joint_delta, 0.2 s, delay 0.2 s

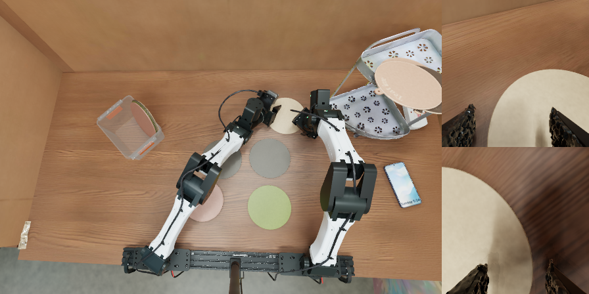R joints -3 131 98 -41 -4 41, 504 -262 22, 30 6 -95, -63 -74 -24, 42. L joints -32 158 119 12 10 -5, 588 -151 31, 65 -63 -43, -63 -76 16, 54. Camera 152 -10 945, 27 7 -96, 3 -100 -6

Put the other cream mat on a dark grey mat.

R500500500500500500499 L500500488500499501499
